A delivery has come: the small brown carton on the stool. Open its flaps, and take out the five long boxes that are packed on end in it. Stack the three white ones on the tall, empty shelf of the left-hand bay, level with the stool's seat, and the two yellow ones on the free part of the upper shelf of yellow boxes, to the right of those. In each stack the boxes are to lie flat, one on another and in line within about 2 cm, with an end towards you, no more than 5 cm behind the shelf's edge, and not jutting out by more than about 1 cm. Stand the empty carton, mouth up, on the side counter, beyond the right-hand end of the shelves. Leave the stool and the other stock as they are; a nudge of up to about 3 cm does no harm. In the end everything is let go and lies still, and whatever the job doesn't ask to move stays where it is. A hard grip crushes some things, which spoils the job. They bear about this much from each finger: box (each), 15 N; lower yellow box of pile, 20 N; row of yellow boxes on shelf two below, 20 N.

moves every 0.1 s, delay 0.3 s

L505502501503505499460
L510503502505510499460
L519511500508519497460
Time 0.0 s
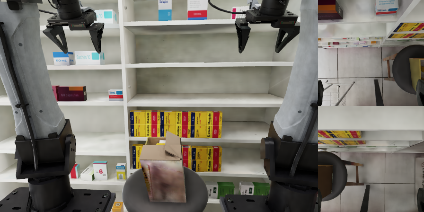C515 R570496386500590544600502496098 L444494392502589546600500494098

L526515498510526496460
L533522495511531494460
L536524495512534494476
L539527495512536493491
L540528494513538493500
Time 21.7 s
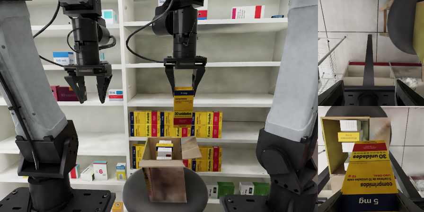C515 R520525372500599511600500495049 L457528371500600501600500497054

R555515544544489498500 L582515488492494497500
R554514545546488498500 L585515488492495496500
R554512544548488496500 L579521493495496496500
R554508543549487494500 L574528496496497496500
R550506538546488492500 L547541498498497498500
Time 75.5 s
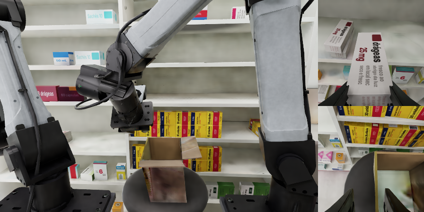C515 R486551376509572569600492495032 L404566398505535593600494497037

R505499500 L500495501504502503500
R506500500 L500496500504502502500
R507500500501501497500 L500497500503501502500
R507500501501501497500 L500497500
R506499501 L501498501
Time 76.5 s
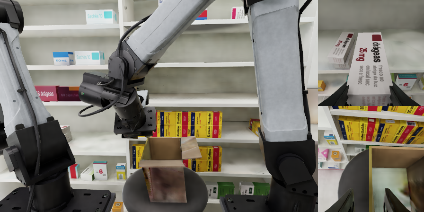C515 R488554375511572569599490495032 L403563399505529596600499495037

L501502500
hold
hold
R496507502501500502500 L498502507500501499500
R493514505501501504500 L495503515501502499500
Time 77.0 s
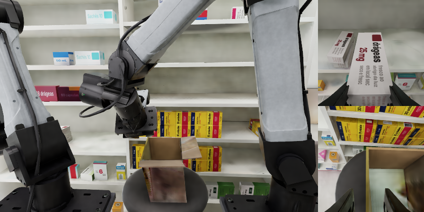C515 R489554375512571569599489494032 L404564398506529595600498495037

R494526504501501504495 L485508533504504498500
R494535503501500504495 L478510549506505499500
R499534502501500502495 L471513560507506499500
R501529501500500501495 L469513563507506499500
R497515502501500503495 L468512558505503500500
R495506503501500503495 L471514552
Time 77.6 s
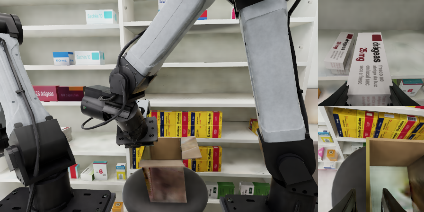C515 R490562375513571569599487494027 L399569409511527596599495490037

R494501503501500504495 L478510538501500500500
R495500503501500503495 L481506528501500501500
R496500503 L488503515
R497500502 L493502508
R498501502 L497503504
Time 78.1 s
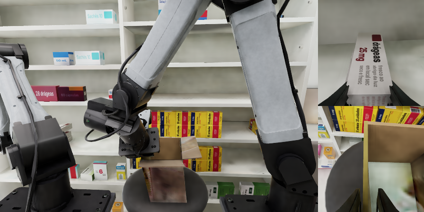C515 R491568375513571569599488494018 L388573429516520597599497485037

L498503503
L498503503
L498502503
L498502503
L498500503
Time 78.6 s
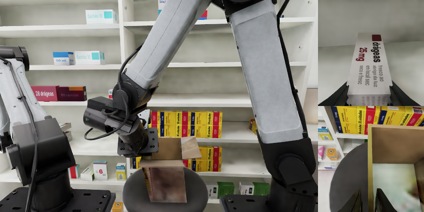C515 R490568375511571570599490494016 L386573431516520597599498484037

L498500502
hold
hold
hold
hold
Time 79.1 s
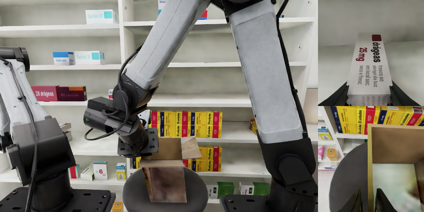C515 R490568375512571570599490494016 L385574432515520597599498485037

hold
R500500500499500500495 L500501500
R501500499499500500495 L500503501501500501500
R500500499499500500495 L500507500
R500500499499500500495 L500509500500500500500
R500500499499500500495 L500504500
L499498501
L500498501501500501530
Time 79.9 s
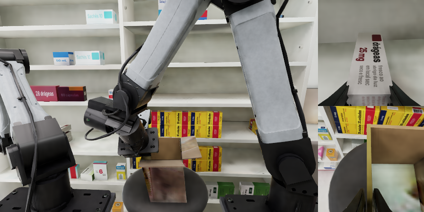C515 R490568375512571570599490494009 L385576432515521597599497485037

L500498500501500501530
R500500499500500500508 L500498501501500501517
L500498501
hold
hold
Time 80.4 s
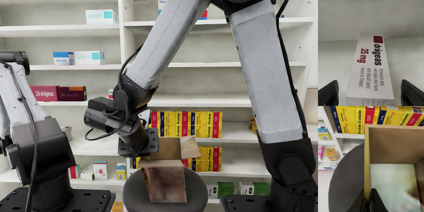C515 R490568375512571569599489494006 L385577432515521597599497485066

R500487499
R500474499499500499500
R503454498499500498500 L500495491502501502500
R503435499500500499500 L501489483503502504500
R502427500 L500491469501502503500
